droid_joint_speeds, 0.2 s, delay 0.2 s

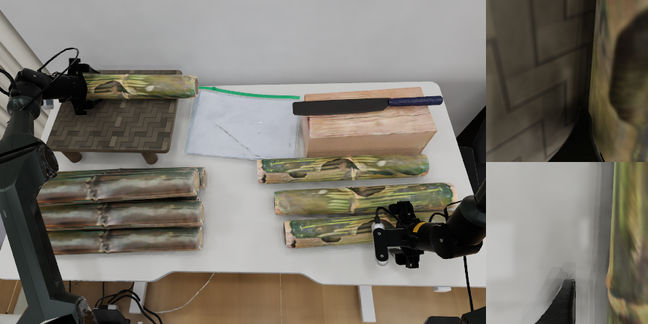R joints -9 131 -24 -22 -35 -86, 255 -300 30, 35 13 -93, 93 8 36, 82. L joints 23 158 -140 -39 45 -41, 626 476 139, 65 -20 -73, 75 -1 67, 64. Camera 0 1 855, 47 7 -88, 3 -100 -6

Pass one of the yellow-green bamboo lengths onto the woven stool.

[0.00, -0.01, 0.01, 0.00, -0.02, 0.01, 0.55, 0.04, -0.22, 0.27, -0.06, -0.04, 0.10, 0.17]
